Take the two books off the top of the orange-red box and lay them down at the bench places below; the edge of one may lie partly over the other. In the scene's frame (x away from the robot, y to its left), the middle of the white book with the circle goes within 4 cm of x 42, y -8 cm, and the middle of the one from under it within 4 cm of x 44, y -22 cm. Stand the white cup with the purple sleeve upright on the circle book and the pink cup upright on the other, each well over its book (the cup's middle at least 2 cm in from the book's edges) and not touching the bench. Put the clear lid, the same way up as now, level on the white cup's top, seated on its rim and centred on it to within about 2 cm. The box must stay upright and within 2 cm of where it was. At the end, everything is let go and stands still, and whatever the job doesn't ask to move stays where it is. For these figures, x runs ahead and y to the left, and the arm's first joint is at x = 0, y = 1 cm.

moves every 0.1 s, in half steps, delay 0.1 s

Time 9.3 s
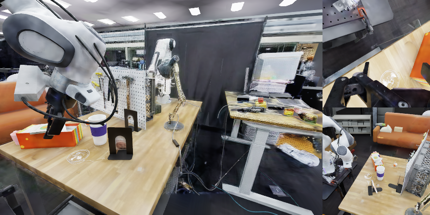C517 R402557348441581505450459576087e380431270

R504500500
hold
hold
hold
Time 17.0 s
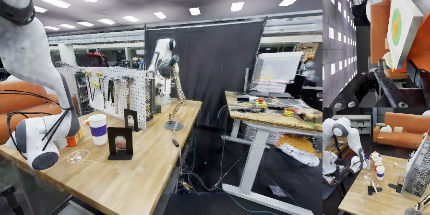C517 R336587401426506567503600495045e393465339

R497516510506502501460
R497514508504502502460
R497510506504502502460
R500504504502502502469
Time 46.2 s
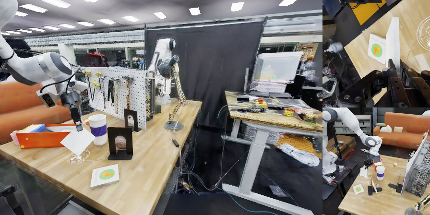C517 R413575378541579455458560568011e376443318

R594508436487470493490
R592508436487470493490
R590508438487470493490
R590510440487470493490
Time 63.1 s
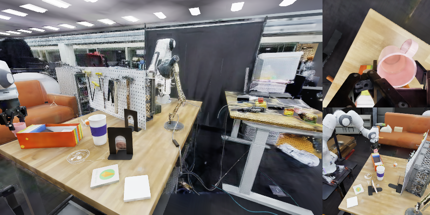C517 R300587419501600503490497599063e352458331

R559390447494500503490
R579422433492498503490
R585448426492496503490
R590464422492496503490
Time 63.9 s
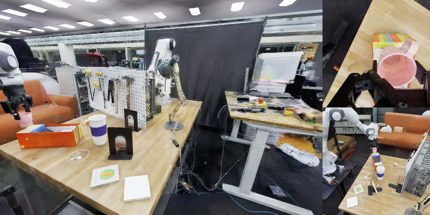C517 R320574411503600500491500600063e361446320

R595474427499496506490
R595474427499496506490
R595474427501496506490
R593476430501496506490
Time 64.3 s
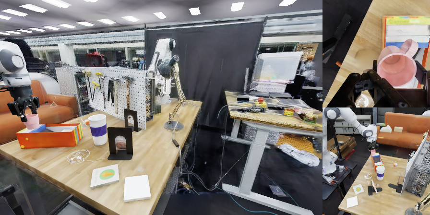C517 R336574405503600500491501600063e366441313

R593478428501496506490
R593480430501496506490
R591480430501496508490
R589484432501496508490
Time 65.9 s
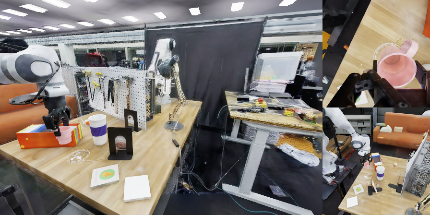C517 R391580381502600498491502600063e377434298

R580496441503496506490
R578496443505496506490
R578498443505496506490
R576498443505496506490
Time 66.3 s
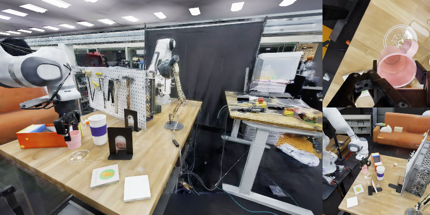C517 R404582376502600498491502600063e380434298

R575500446505496506490
R575500446503498506490
R575504448503498506490
R575506450503498506490
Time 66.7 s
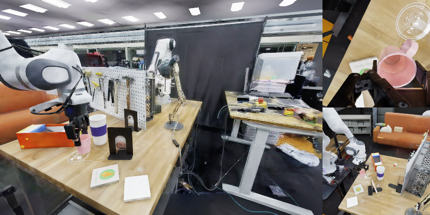C517 R417583370502600498491502600063e383434297

R577510451505496506490
R577512453505496506490
R578514455503496506490
R578514457
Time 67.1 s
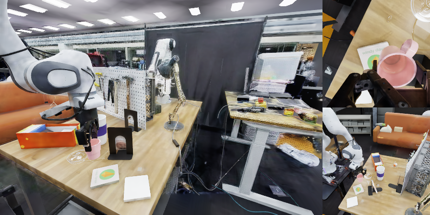C517 R432585362502600499491501600063e387435298

R580512461
R583512465
R585512467
R587512466
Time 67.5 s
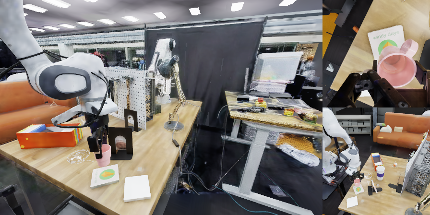C517 R445587356501600498490502600063e391436300

R585514467
R587514466
R587514466
R587514466
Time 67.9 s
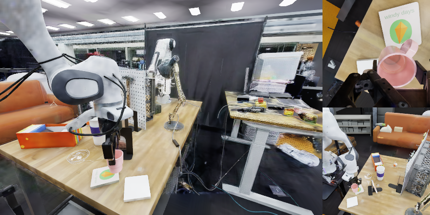C517 R457589351501600498490502600063e395438303

R583518469
R573522472
R562522477
R543518487504498504490
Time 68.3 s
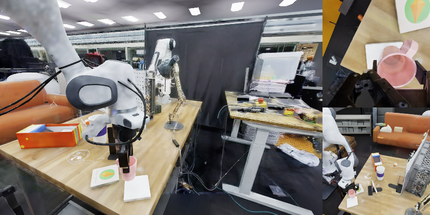C517 R471592345502600498490502600063e402442307

R530520495504498504490
R518520500506498503490
R514520502506498503490
R508516503506498503490
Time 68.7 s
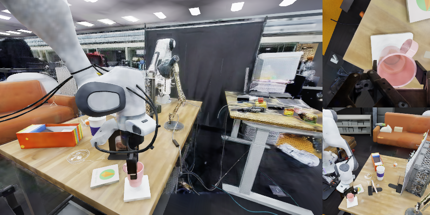C517 R475596343501600497491503600063e406445309

R504514504506498503490
R501512506506498503490
R499512506506498503490
R499510506506498503490
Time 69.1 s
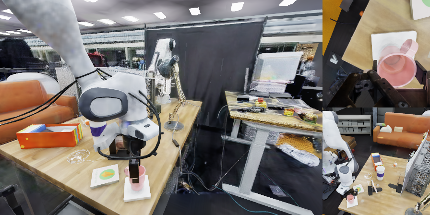C517 R476599343501600497491503600063e408447311

R499508506506498503490
R498508504506498503490
R496502504506498501490
R496498504506498501490
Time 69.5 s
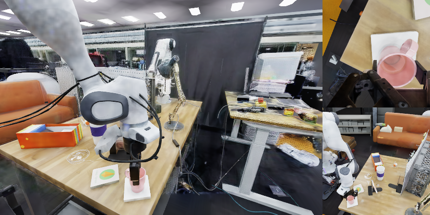C517 R477601343501600497490503599063e409448312

R494498505506498501490
R494498505506498503490
R494498505506498503490
R494498505506498503490
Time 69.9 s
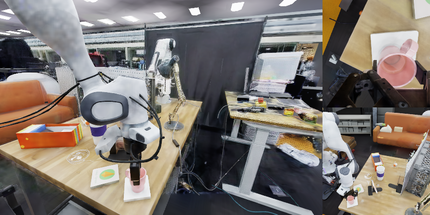C517 R477601343501600498490502599063e409448312

R494498505
R492498505
R492498505
R492498505
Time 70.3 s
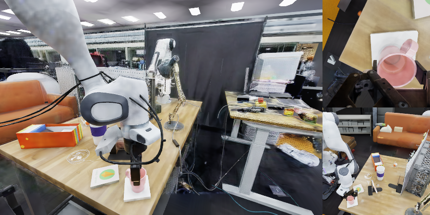C517 R477601343500600499490501599063e410448312

R492498505502500502519
R492498505502500502519
R492498505502500502519
R494496503502500502512
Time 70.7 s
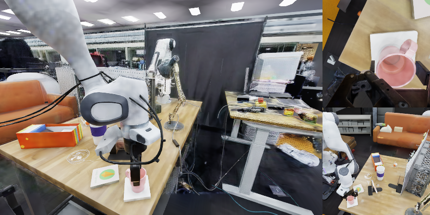C517 R477601343500600499490501599075e410448312

R496496500
R498496496
R500496496
R498496498
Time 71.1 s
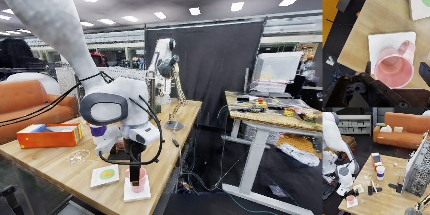C517 R476601344500600500490500599082e409448312

R498496498
R496496500
R496496500
R496496500
R496478500
R498462500
R496422498
R495388494
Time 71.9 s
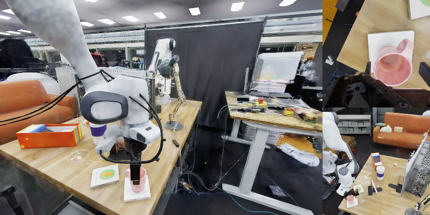C517 R477598344500600501490499599082e407446309

R493358491498500500460
R489340491498502498460
R485362488496502498461
R480390486496504498472
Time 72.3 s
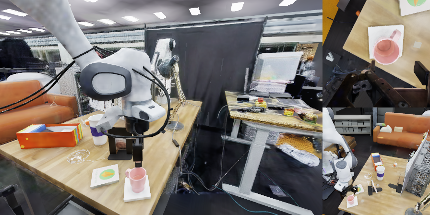C517 R479581345500600502488498599063e401440301

R480436484496504500482
R484472484494504499492
R490496485492504499500
R493506487492504499500
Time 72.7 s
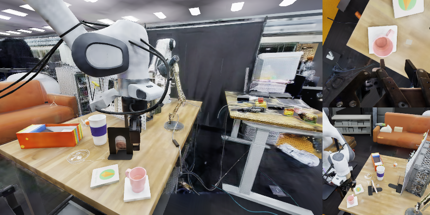C517 R477569345499600504488496599040e395435293

R495506489492504499500
R497504488492504499500
R499502490494504499500
R499502494
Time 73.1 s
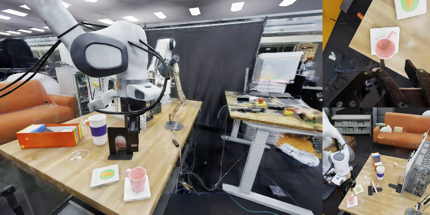C517 R476570344500600501489499599040e395435293

hold
hold
hold
hold
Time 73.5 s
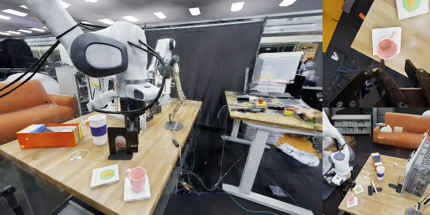C517 R476570343500600500490500599040e395435293

hold
R489496543498486498500e500504514
R444486653496454496500e495512551
R359476795491414495500e480526597
R372480767492424497500e486526592
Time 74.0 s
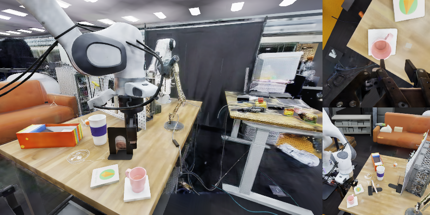C517 R469568357502600499474502597040e393436296

R412496687494448499500e496524577
R351504719492430497500e486536598
R253500766492404497500e464548617
R274498736494416499500e467542602
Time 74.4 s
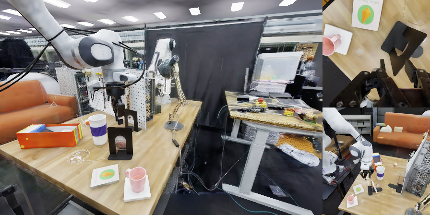C517 R444565392505600497441505580040e388438306

R335504665494444501500e476534577
R324508638494444501500e472538575
R353506610496450500500e477536563
R383504589496460502500e483530550
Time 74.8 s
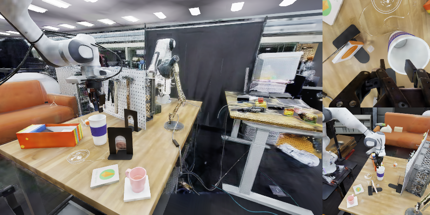C517 R411563417507600497419507558040e383442315

R426506558498474502500
R481510530498486502500
R510510517498494502500
R513508513498494502500
